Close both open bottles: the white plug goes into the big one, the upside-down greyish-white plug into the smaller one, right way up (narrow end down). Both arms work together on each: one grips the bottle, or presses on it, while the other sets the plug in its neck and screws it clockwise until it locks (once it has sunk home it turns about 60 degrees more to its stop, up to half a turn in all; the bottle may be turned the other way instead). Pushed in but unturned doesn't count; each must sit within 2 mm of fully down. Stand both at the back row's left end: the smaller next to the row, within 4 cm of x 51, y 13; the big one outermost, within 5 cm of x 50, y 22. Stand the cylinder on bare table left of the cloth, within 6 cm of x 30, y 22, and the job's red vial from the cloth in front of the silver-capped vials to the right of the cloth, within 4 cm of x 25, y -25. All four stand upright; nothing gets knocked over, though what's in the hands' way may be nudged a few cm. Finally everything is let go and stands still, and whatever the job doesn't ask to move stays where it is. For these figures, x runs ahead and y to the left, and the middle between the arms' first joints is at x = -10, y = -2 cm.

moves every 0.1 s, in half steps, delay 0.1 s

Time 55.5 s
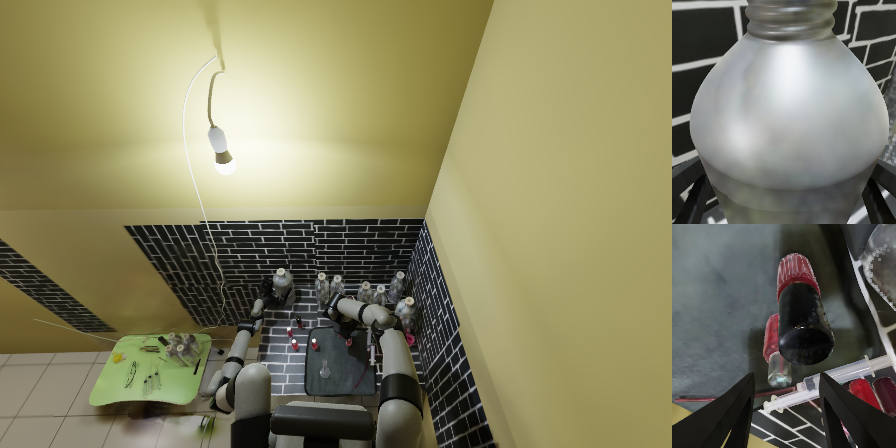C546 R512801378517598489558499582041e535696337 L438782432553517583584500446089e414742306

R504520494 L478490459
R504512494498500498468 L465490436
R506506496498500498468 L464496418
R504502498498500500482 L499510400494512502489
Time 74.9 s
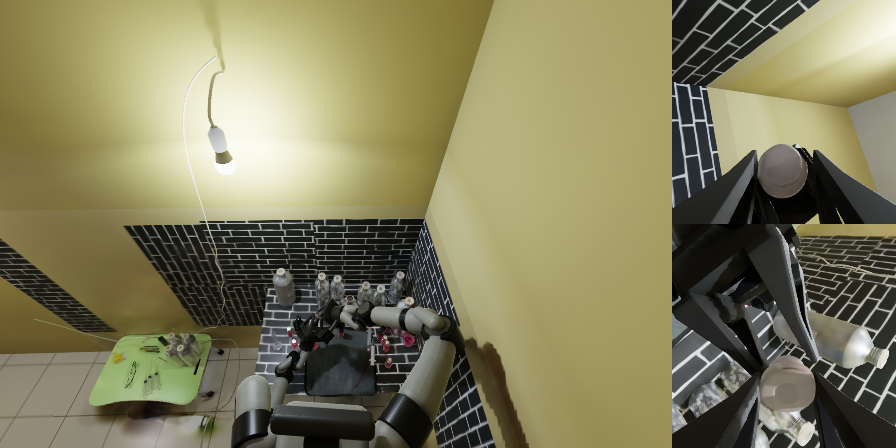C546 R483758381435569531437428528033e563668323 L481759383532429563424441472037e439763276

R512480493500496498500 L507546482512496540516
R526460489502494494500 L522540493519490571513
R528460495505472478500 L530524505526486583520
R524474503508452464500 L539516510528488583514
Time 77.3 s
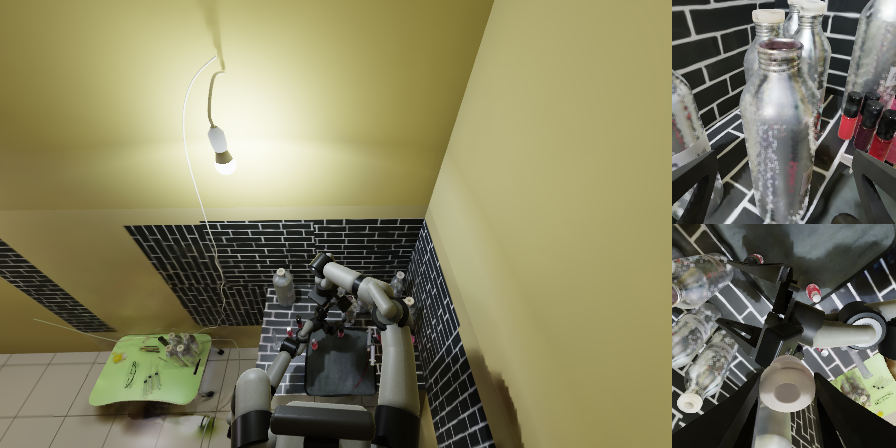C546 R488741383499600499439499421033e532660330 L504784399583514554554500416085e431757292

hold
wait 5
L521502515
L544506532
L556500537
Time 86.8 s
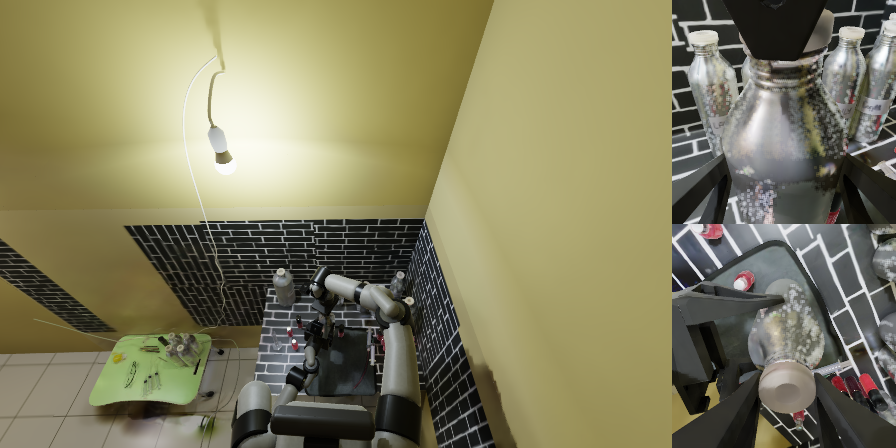C546 R489758384500600501551499586033e535669334 L489776384538515591592500461065e435761263

R500502500500500500515
R500502500500500500515
R500500500500500500510
R500494504 L500504498
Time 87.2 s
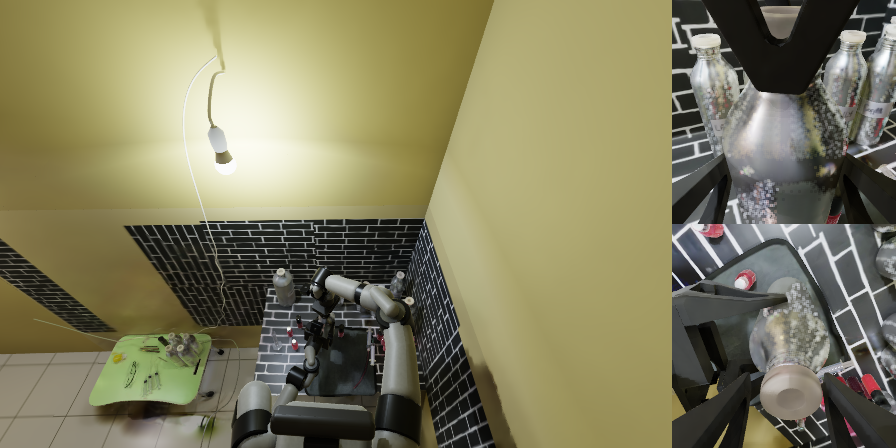C546 R489759383500600500551500586046e536669334 L489775385538515591592500462065e435761263

R498496504 L500504498
L500504498
R500472502 L500504498
R500444502
R536438492502480500500 L489506519498498500490
R571450481500462502500 L476508537498496500490
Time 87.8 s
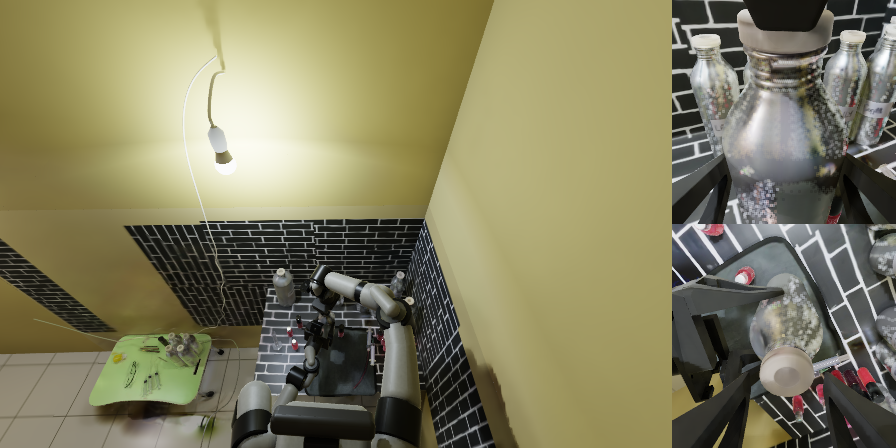C546 R490751382499600499546501589046e538664331 L489775385538515591592500462065e436761264

R591470486502462498500 L455514570500490500490e532512539
R582474492502472500500 L444516593500486500490e541514554
R546484490500478500500 L437518605500484498490
R526486495500486500500 L433510611500486498490
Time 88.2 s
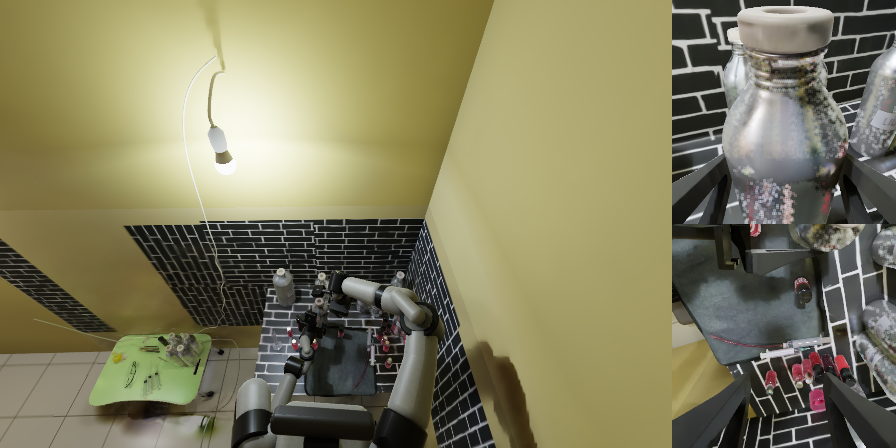C546 R505747379500600500526500597046e548655324 L478780401530516594595500470065e441763274

R510494500500494500500 L431506615502486498490
R506498498 L437504615504486498490
L454504598502488498490
L466506580500490498490
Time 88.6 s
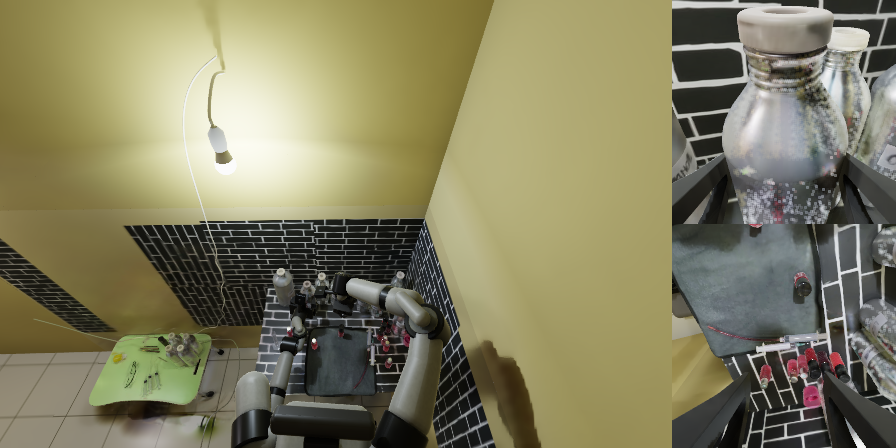C546 R506746379500600500523500597046e550653322 L464783424519516597598500481065e444761291

L480510551
L487514533
L495522514
L498524506
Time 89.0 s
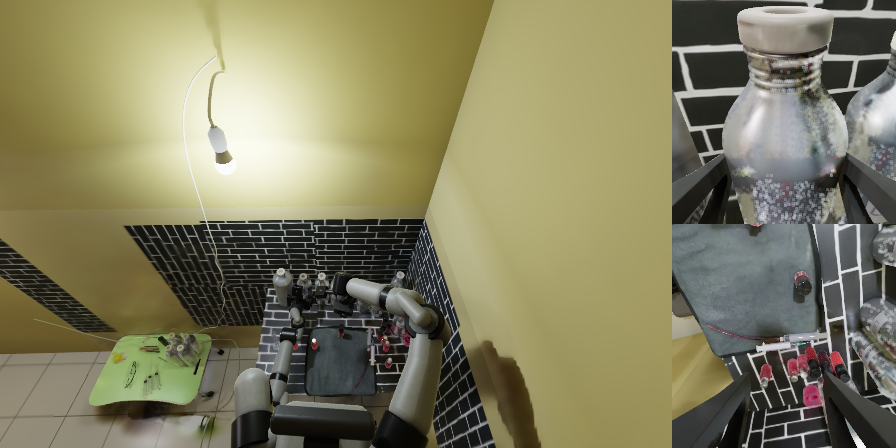C546 R506746379500600500523500597046e550653322 L462786430518515597598499482065e446760298

L500514502
L500502504
hold
L498504502
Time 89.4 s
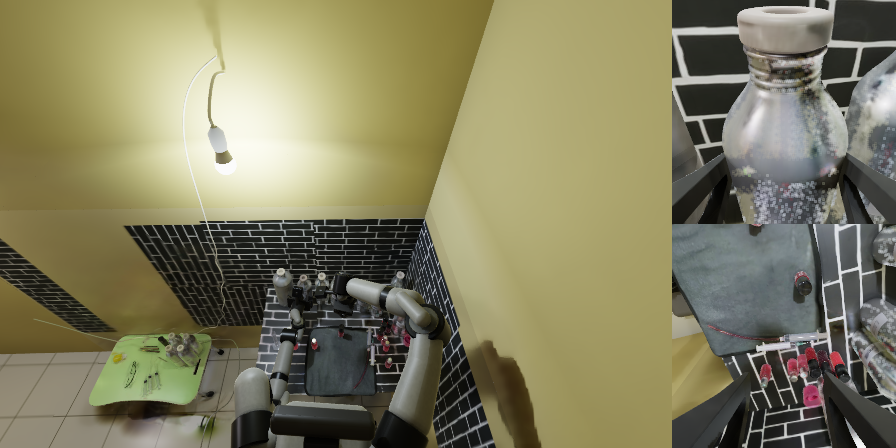C546 R506746379500600500523500597046e550653322 L462787430518515597598499482065e447759299

hold
hold
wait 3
L500498500500498500514
L500498500500498500512
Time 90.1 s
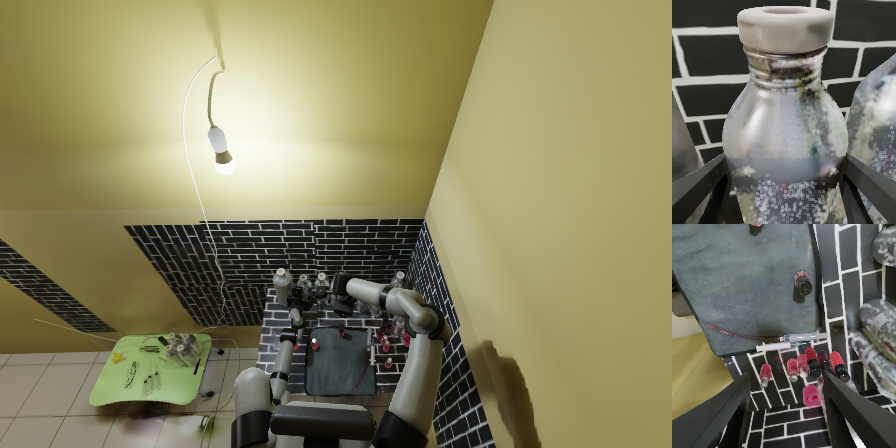C546 R506746379500600500523500597046e550653322 L462787430518515597598499482066e447759299

L500502500500500500509
L498506498
L498506496
L498506496
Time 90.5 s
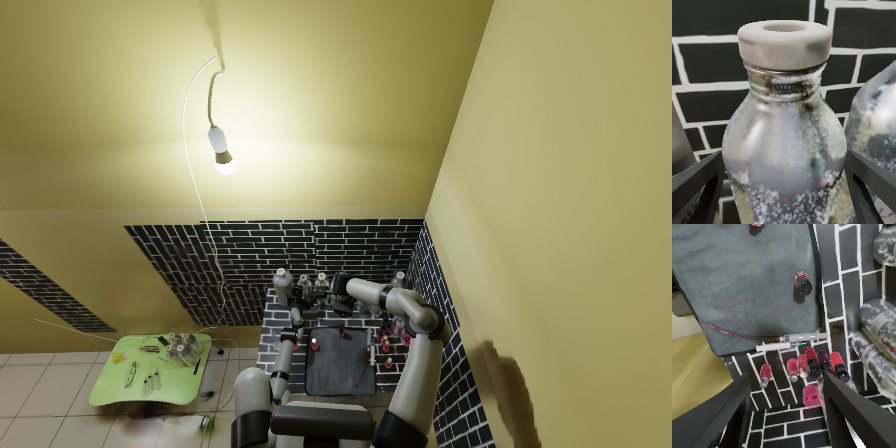C546 R506746379500600500523500597046e550653322 L462786431518514597598499482075e446760297

L495496468
L489484440
L486484421
L492494412
L495498436
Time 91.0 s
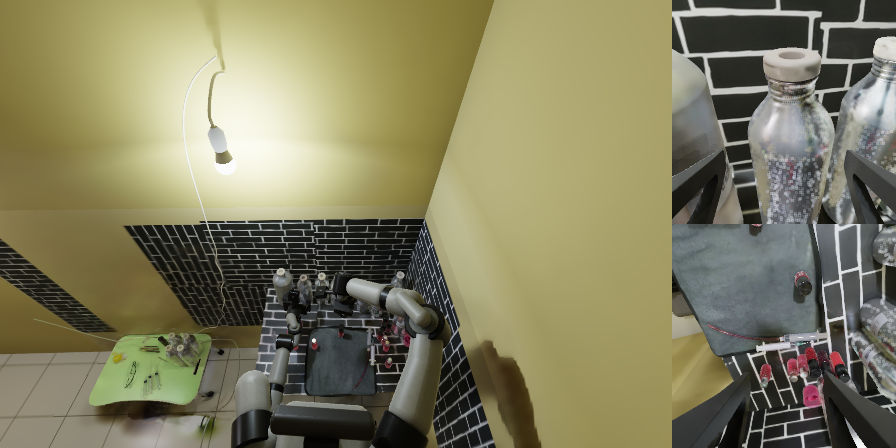C546 R506746379500600500523500597046e550653322 L458780417517513598598500482075e443762286

L500502460
L503504482
L504498492
L504504496
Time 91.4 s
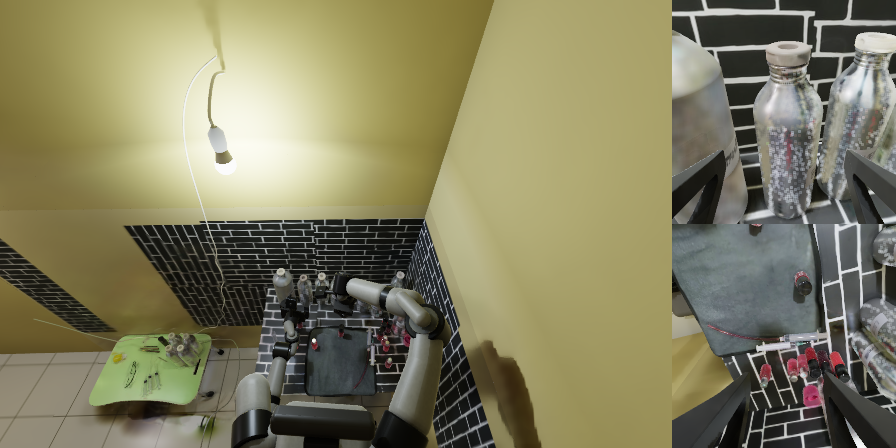C546 R506746379500600500523500597046e550653322 L458780414518513598598500482075e441763281

L504504496
L504504498
L504502498
hold
hold
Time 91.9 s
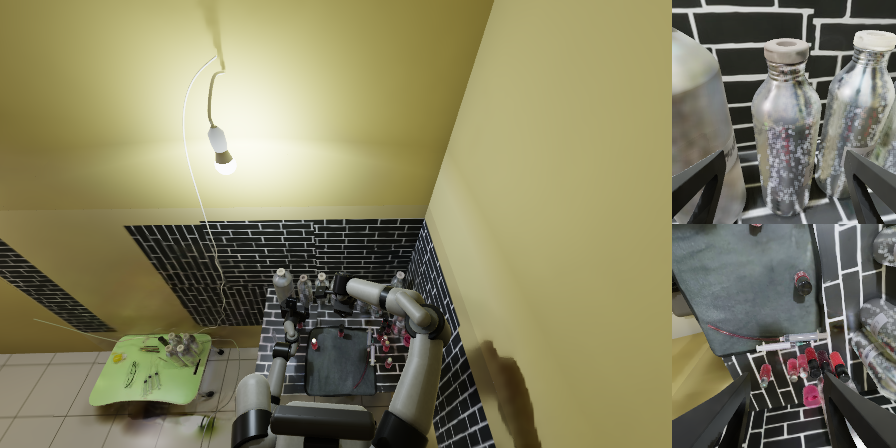C546 R506746379500600500523500597046e550653322 L458780413518514597598500482075e441763280

hold
hold
hold
hold
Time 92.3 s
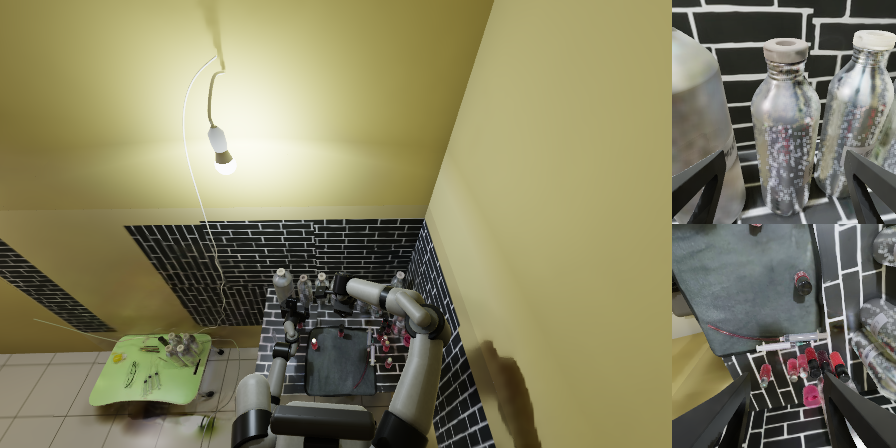C546 R506746379500600500523500597046e550653322 L459780413518514597598500482075e441763280

hold
hold
hold
hold
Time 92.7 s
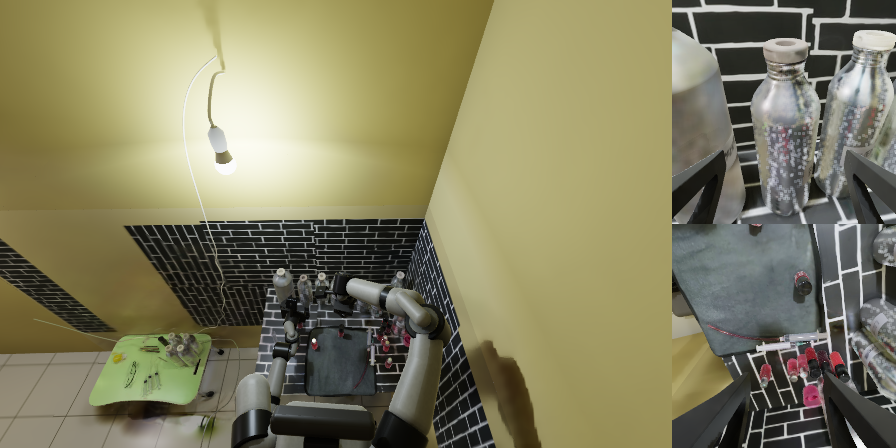C546 R506746379500600500523500597046e550653322 L459780413518514597598500482075e441763280

hold
hold
hold
hold
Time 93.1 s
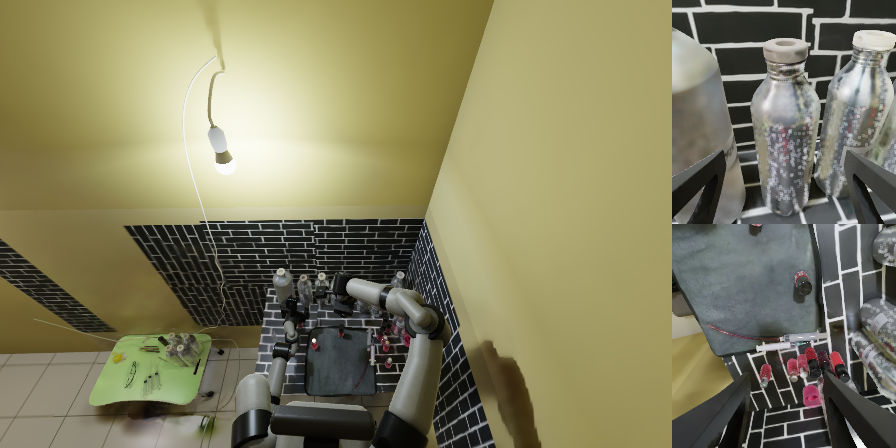C546 R506746379500600500523500597046e550653322 L459780413518514597598500482075e441763280

done
